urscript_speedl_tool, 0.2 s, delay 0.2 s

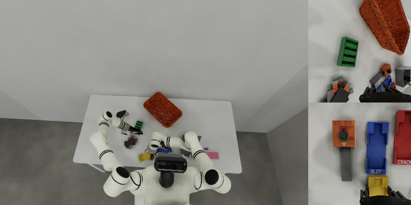R -46 1388 315, -13 99 -4, 26 0 -97, 49. L -123 1299 455, 62 78 -6, 78 -63 -7, 20. Camera 1405, -1 87 48, 100 1 0

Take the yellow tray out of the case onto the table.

speedl(in_tool([0.001, 0.002, 0.001, 0.00, 0.00, 0.00]), a=5) # right
rq_move(1) # right
speedl(in_tool([-0.007, -0.001, -0.004, 0.06, 0.03, -0.30]), a=5) # left
rq_move(33) # left
